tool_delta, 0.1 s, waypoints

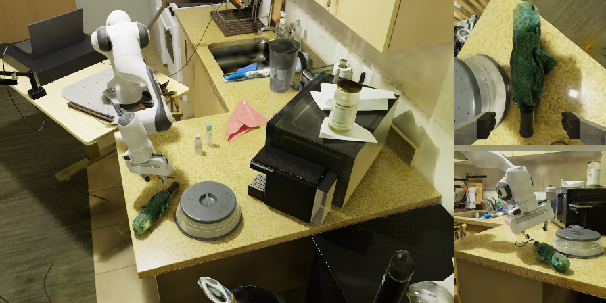R -279 1134 1205, 29 95 -13, -85 32 41, 77. Camera 1240, 0 64 77, 100 0 0

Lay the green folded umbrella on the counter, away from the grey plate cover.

R503497548499501499501
